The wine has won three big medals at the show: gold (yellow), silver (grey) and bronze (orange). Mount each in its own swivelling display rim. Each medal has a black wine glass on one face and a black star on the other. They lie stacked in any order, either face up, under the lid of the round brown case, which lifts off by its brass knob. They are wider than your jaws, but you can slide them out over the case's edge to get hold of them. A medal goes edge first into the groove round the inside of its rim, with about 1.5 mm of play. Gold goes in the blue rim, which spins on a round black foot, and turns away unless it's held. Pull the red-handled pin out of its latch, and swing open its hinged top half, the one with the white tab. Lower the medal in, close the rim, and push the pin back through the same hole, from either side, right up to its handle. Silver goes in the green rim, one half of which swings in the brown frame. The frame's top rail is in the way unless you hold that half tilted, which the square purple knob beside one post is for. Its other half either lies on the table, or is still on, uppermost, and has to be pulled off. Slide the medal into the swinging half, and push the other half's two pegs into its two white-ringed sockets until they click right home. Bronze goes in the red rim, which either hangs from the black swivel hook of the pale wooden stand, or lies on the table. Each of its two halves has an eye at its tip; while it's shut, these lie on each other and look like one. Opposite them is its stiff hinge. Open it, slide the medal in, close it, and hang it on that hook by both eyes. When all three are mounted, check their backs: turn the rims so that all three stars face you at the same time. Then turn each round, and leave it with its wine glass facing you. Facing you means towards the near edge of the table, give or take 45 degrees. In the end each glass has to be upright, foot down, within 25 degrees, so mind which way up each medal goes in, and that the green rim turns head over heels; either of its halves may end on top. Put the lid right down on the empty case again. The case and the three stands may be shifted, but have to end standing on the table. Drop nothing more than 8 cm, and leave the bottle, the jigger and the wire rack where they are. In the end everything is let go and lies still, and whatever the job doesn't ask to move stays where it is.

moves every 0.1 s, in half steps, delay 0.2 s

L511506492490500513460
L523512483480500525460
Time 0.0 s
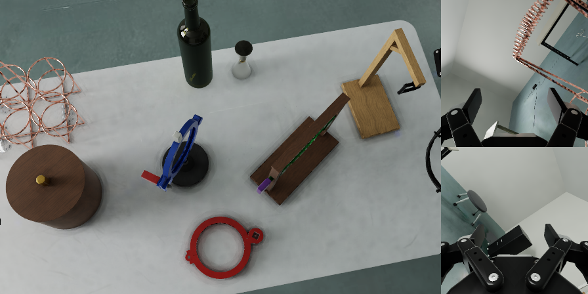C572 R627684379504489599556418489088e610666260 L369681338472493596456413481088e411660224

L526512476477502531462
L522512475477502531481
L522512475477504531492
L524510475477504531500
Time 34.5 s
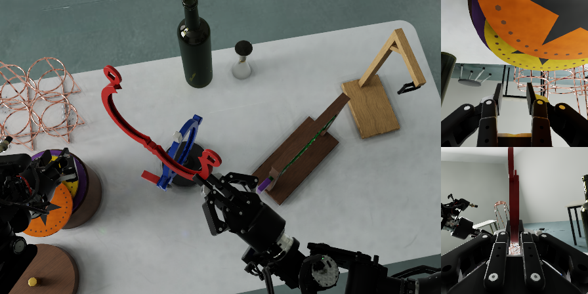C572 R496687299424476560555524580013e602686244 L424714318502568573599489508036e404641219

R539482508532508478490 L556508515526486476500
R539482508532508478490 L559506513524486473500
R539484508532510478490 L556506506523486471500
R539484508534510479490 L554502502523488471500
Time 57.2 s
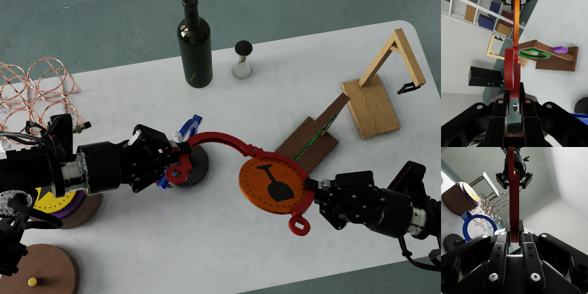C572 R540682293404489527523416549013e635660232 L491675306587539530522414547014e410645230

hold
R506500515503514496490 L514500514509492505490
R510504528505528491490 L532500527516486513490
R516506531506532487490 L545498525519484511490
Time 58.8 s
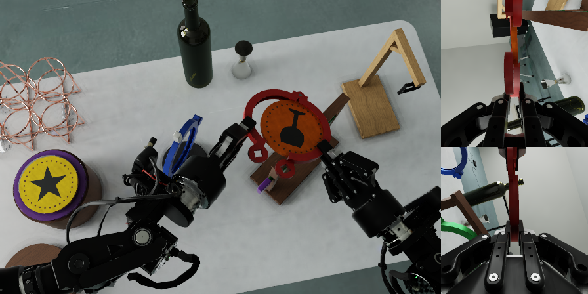C572 R549685312441503581523405520013e634665225 L518679321556528578522404519014e426655244

R501502510503508496490 L526504500505494497490e530530504
R502502510503508496490 L529504498507496497490e530536502
R501504506501508496490 L525506498503496496490
R499502506501506496490 L523504497502498498490
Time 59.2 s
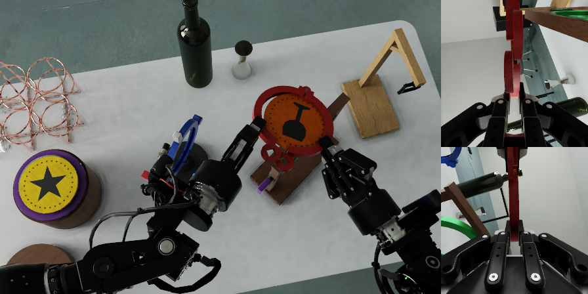C572 R550685314447503585522404517013e633668225 L522680321552525582520403516014e431660246

R499500506501506496490 L522502499504498499490
R501500508503506496490 L520502499504496499490e525528498
R499502506502506498490 L518502499e523532493
R498502502 L513504496
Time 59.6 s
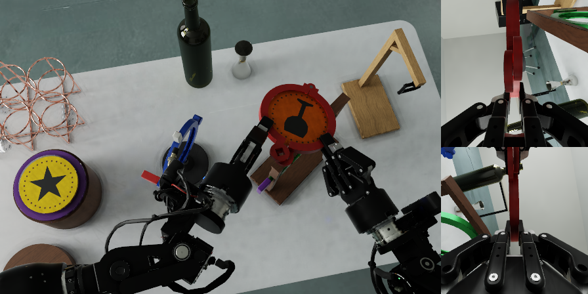C572 R550686316452504588520403515013e632669226 L525681322549522584519403514014e436663246

R498500500 L509500495
L507498497
L507498497
L507498497
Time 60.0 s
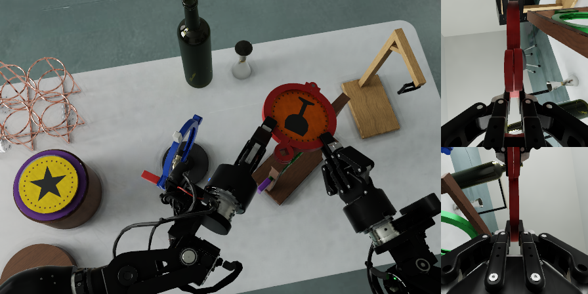C572 R551686316454504589520403514013e631671226 L526682322548522585519403514013e438667246

L507498497
L507498497
L505498497
L505500497500500498523
L505500497500500498523
L502498498500500500519
L495500503
L495500503
L495502503
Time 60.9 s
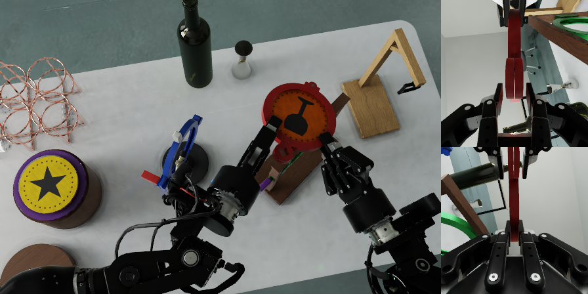C572 R550686316454503589520403514013e631671226 L528681321549521585518403514035e439667246

L495502503
L485496482
L474490460
L460506458505506507500
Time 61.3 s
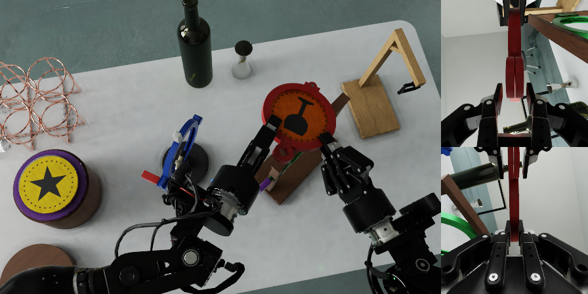C572 R550686316454503589520403514013e631671226 L527681320548522585518403514035e438667245

L448526466506510513500
R523492511497506508490 L439542489509512522500
R545484523492510513490 L439546505511514524500e449502452
R543484521494510511490 L448540512507508519500e466510458
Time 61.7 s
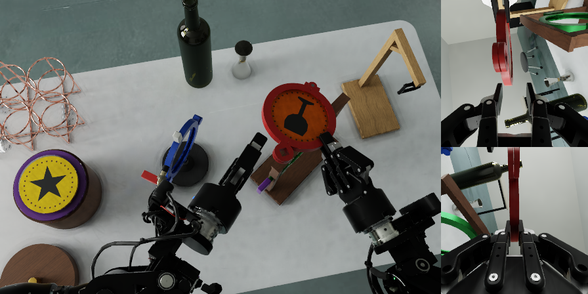C572 R551686316454503589521403515013e631670226 L520683313552521583525404509035e429668239

R547482521496512512490e507496483 L448540506506504517500
R557478525494514515490 L453530501507508519500
R563476528493516517490 L447532502509508522500
R536486516497510510490 L465518505506504513500
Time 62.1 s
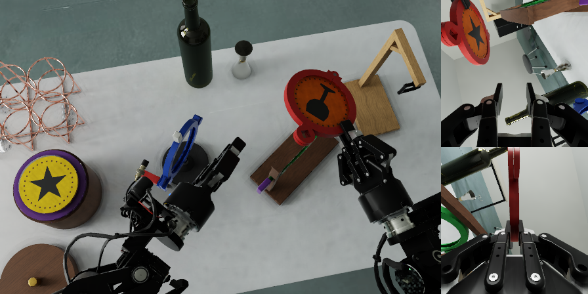C572 R560682321461503592532407517013e632669224 L511690314555523580539408500035e422668232

R538486516497510510490 L464514501504504513500
R555482522494514515490 L457514492508508517500
R567476528496516516490 L444518494511506522500
R540488516497510508490 L464510497506504515500
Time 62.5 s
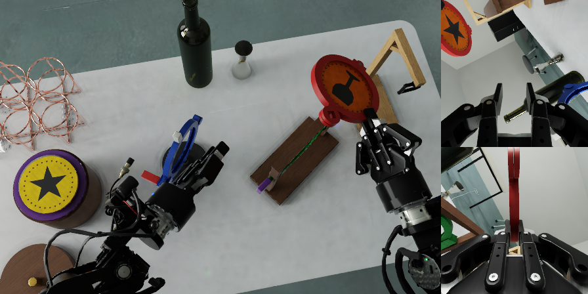C572 R570678326470504595543411517013e633668222 L503694314556526579549413494035e417664229

R542492516495510509490 L465508493504502515500
R558490521492514515490 L455506487507504519500
R569484526494516515490 L446508484509504524500
R569496524491516517490 L444506484509504524500
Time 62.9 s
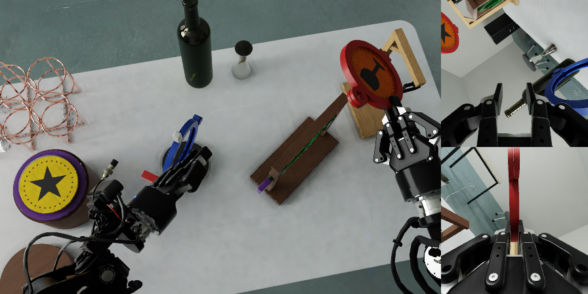C572 R580675330478505597553417516013e634667221 L495696312555529578559420488035e412659225

R571502525489518517490 L446506482508502526500
R566504520490516515490 L450504484507502523500
R562514517487514516490 L451506487507502523500
R566526518485514518490 L451512489508502526500
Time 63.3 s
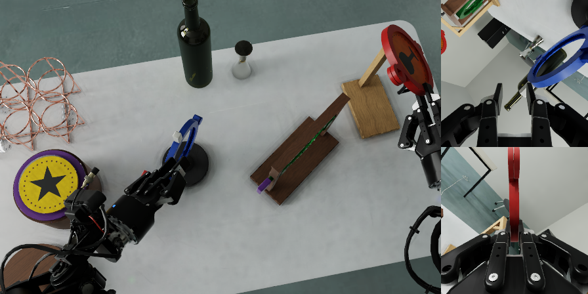C572 R593675335488510599565425515013e635666220 L485698308552533578571432482035e407653220

R558526515486512514490 L459514490507502523500
R553534512486512514490 L462518496509502524500
R551546510482512515490 L464524501508504526500
R547546509484510514490 L465528503507502523500
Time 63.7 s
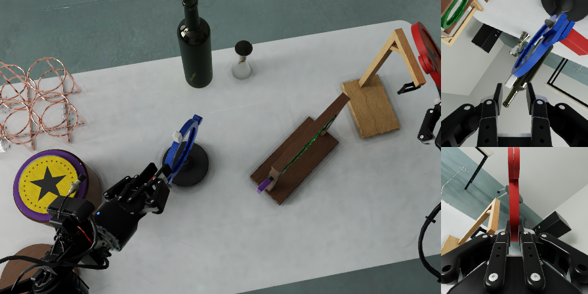C572 R605680338496519598574435516013e635666219 L476700306548537580581446477035e404649217

R539546508484508514490 L470532510507502521500
R536556505482508515490e501496510 L474538514509504520500
R534558505482508513490 L480542515507506519500
R528560502482508511490 L486536512504506515500
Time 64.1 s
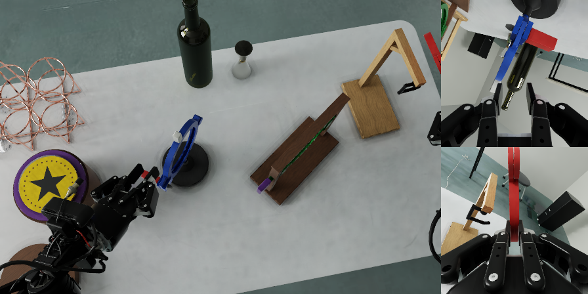C572 R614690340499532595582446519013e634666220 L470706307543540581588462472035e404648217

R526562502482508511490 L492528513504504511500
R518568501480506513490 L494526513505504509500
R512540502489504508490 L499516506501504504500
R506530501493504507490 L502506502
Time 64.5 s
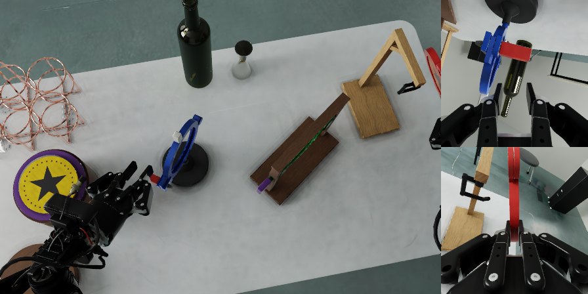C572 R619704340501545589587456521013e634667222 L466713310541541581591472468035e405651219

R502536500491504509490
R500542498489504508490e498498514
R500530500491502507490e500494512 L504500501
R506518501493502503490 L504500501
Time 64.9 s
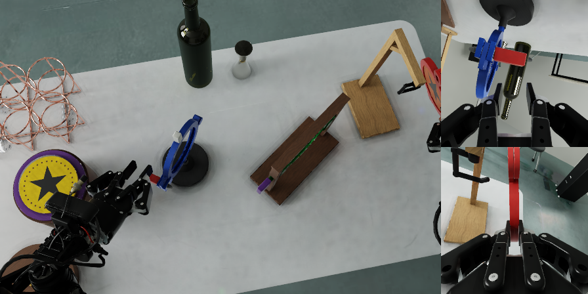C572 R620712339501552586590463522013e632668224 L466715310542542581591474467035e406651219

R506508503
R494508499
R488508498500500502490
R486508496497502504490
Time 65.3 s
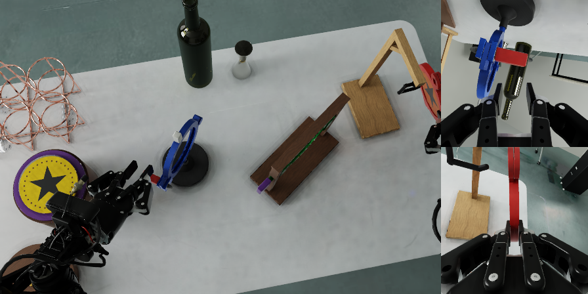C572 R621716339501555583591466522013e632668226 L466715310542542581591474467035e406651219

R488510496
R486508498e503494505
R488506498498500502490e505490505
R496498499
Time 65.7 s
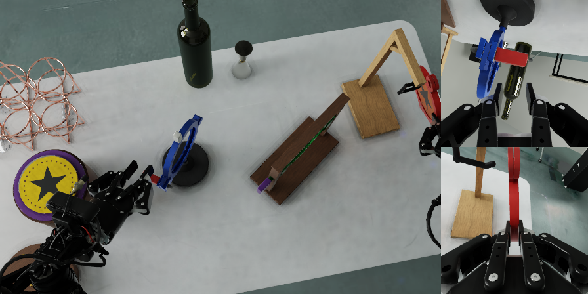C572 R619718338501556583592468521013e632669226 L466715310542542581590474467035e406652219

R502494502
R502496502
R502496500
hold
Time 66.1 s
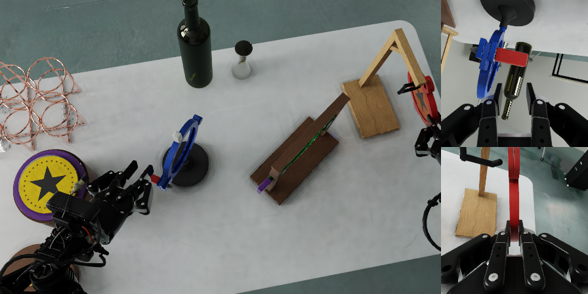C572 R617719338500557582592468522013e632668227 L466715310542542581590474467035e406652219

hold
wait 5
R494502501
R488504500
R486504500500498502490
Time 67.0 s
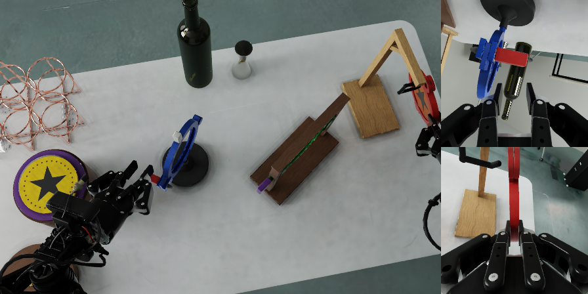C572 R618718338501557582592468522013e632668227 L466715310542542581590474467035e406652219

R484504500
R484506498
R484506498
R484508498e503494505
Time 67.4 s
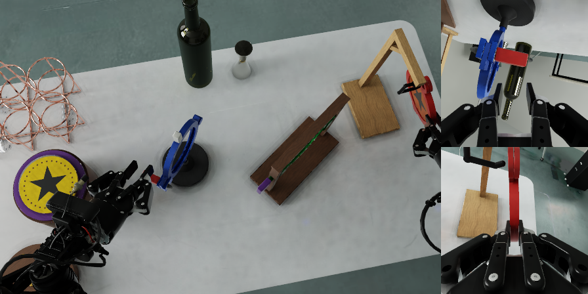C572 R616719338500557582592469522013e632669227 L466715310542542581590474467035e406652219

R484510496500500502490e503492505
R488502500
R488500500499498506490
R484504498499498510490
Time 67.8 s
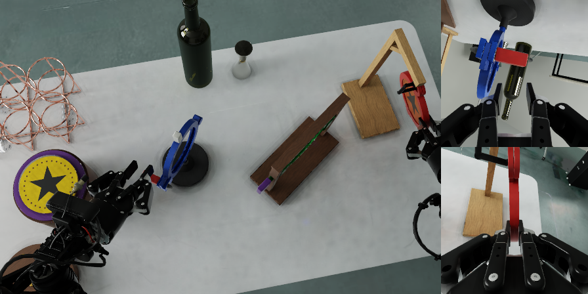C572 R613721337500557582593470522013e632668227 L466715310542542581590474467035e406652219

R488502498499500508490
R490504499497500510490
R484506498496500512490
R488504498499500510490
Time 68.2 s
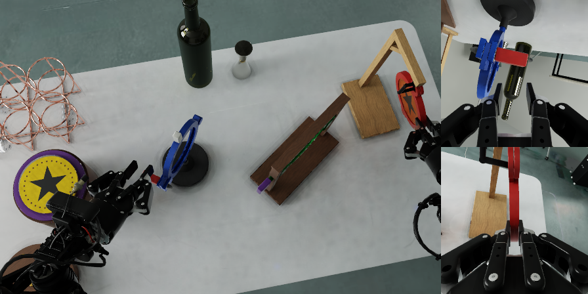C572 R611721337496558581594475523013e632668227 L466715310542542581590474467035e406652219

R486504498498500512490e504492503
R484506496496500514490e506490503
R490502499497500510490
R488498500498498512490
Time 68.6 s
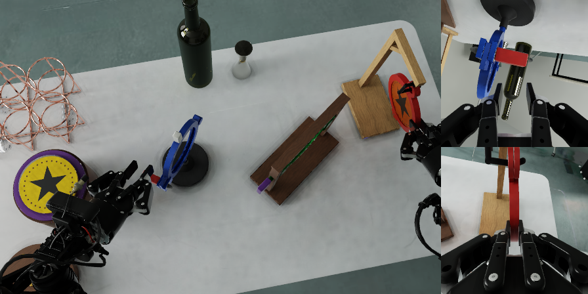C572 R608722336491560580596484523013e632668227 L466715310542542581590474467035e406652219

R486500498498498514490
R490502499499500510490
R490502497497500510490
R484502498496500514490
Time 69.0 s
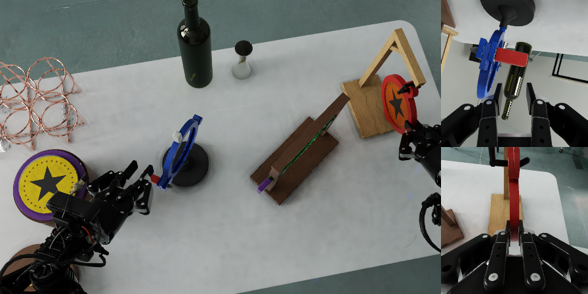C572 R606722336486560579597492524013e632668227 L466715310542542581590474467035e406652219

R488502498496500512490
R492502499
R496500499
hold
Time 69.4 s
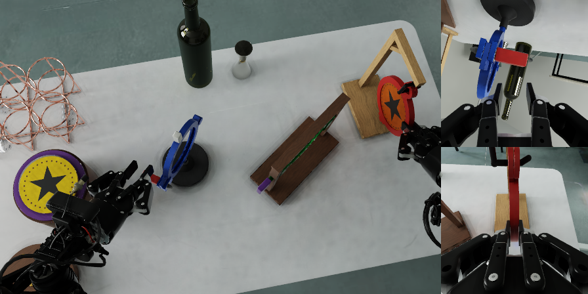C572 R604722335482561577597499524013e632668227 L466715310542542581590474467035e406652219

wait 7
R500504500
R500506500
R500506500
hold
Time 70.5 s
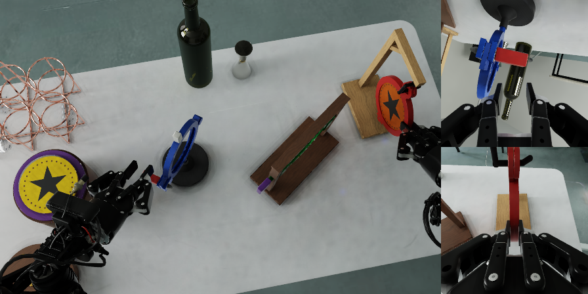C572 R604722335481561577597500524013e632668227 L466715310542542581590474467035e406652219

hold
hold
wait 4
R502500500500500500527
R502500500500500500527
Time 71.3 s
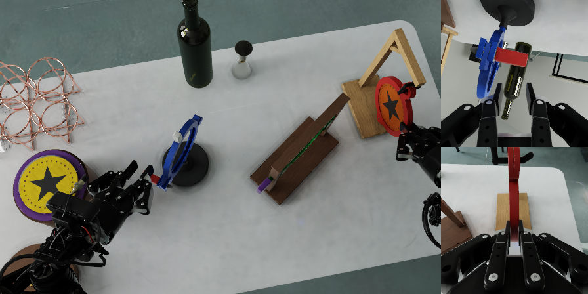C572 R604723335481561577597500524013e632668227 L466715310542542581590474467035e406652219

R500500500500500500522
R500500498500500500506
hold
hold
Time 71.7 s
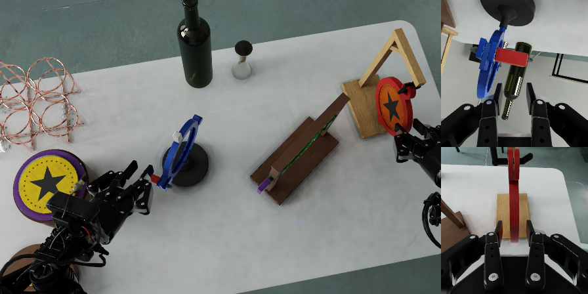C572 R604723335481561577597500524039e632668228 L466715310542542581590474467035e406652220

hold
L508508517
L517518533502498502500
R514500502 L530516527
R525500506 L539510512
R533504507 L541504494498502500500
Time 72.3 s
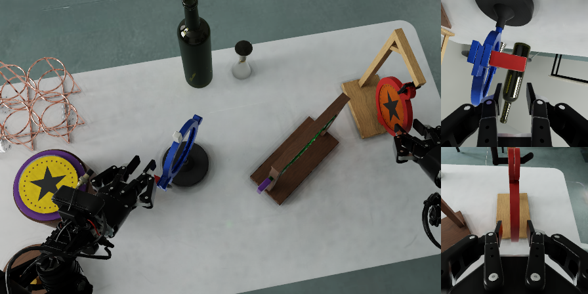C572 R604723335481561577597500524039e632668227 L468717314541542581591475467035e408654222

R531502509 L546502479498504500500
R531504511 L552500477498506500500
R528506512 L553502484496506501500
R526506516 L555500494496506501500
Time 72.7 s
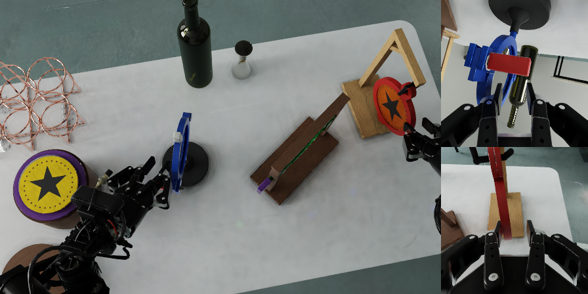C572 R610724336481561577597500524039e632667228 L476718313542543580591475467035e411656226

R523506520 L558498503498506500500
R512502514 L536498503
R506502511 L527500508
R504504513 L524502516498502502500
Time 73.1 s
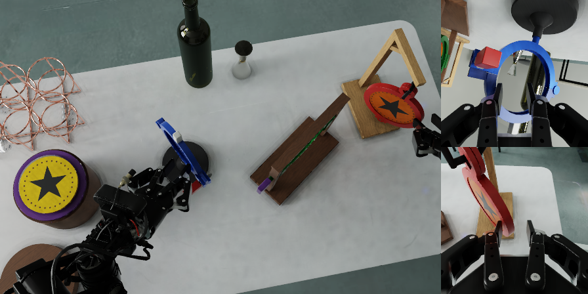C572 R615725339482561577597500523039e632666231 L486718312544544578590474464035e414658229

R506504513 L530500517
R501502508 L518496513
R499502508 L513498510
R499504508 L508500513500502502500
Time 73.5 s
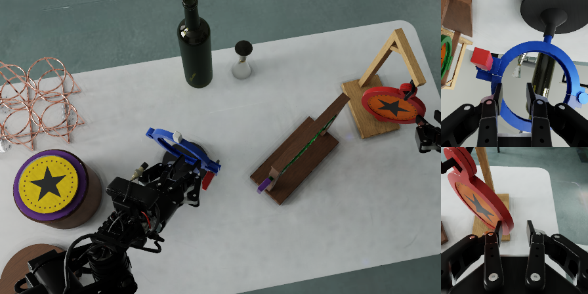C572 R617725341482561577597500523039e631667233 L491718315545546577589475463035e417659233

R499502510 L508498515
R499502508 L508498513
R499502508 L510498514
R499504508 L510500512498502500500
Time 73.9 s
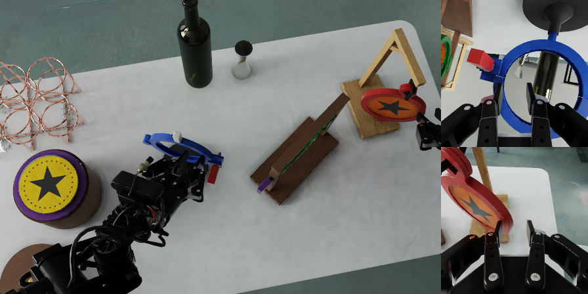C572 R618725343482561577597500523039e631667234 L492718317545546576589475462035e418660235

R499502508 L508498511
R497502504 L503498507
R496502501
R494502501
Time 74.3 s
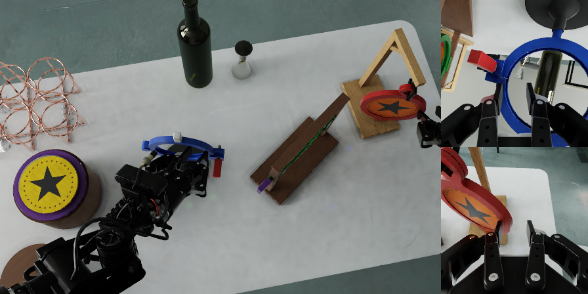C572 R618726344482561577597500523039e630667235 L494718319546547576589475462035e420660236

R496502499
R496502499
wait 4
R495494477500500500496 L489492482
R489488452 L477486462
R486488443505490493500 L454482457505512505500
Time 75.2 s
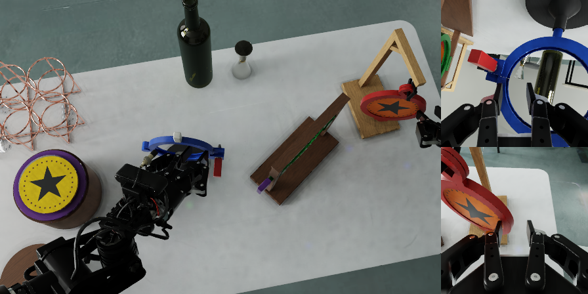C572 R617725343481560577597500524039e630667234 L494717319546547575589475461035e419659235

R484492447512480486500 L439484459509522509500
R470498455517476484500 L435466478510524514500
R460504460517474484500 L446446494510526516500
R470508473510482489500 L465454505507516509500
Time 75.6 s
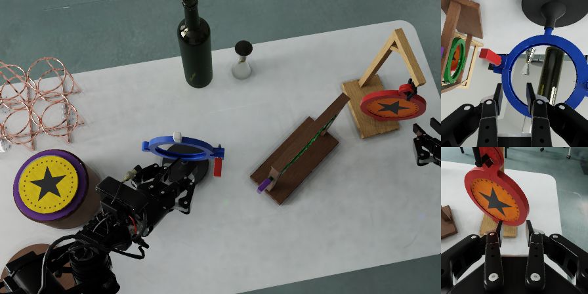C572 R613723334477556580594493533036e634665226 L488713310554545571584479450035e412653229

R467506475512482490500 L470452514506516511500
R450502470516476486500 L475444517506524515500
R461506474509484491500 L476450523508516511500
R461504476511484492500 L485466530508514511500
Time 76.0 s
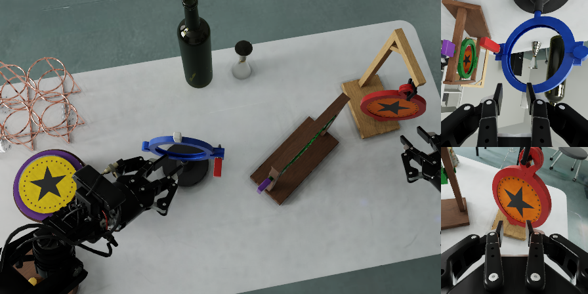C572 R604723329469550581587480546036e635664222 L482704310562547563576487436035e408644227

R448500470516478486500 L491474531508520515500
R454504471509482491500 L496476530508516511500
R454500473511482492500 L510498526503508505500
R444498471516480488500 L523518524
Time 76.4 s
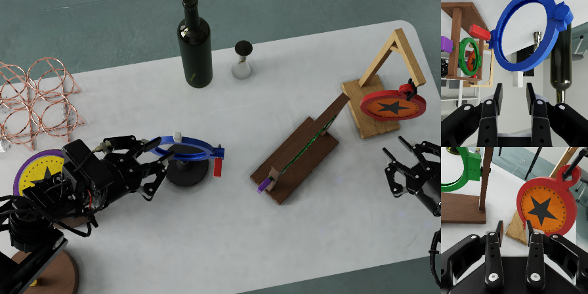C572 R595724323461545580577468555036e635664219 L480697315565549558567498426035e409639229

R448500472511482492500 L525520520500502502500
R450498472511482492500 L524518516
R444496469514480488500 L522518517
R444496469512482490500 L518516515
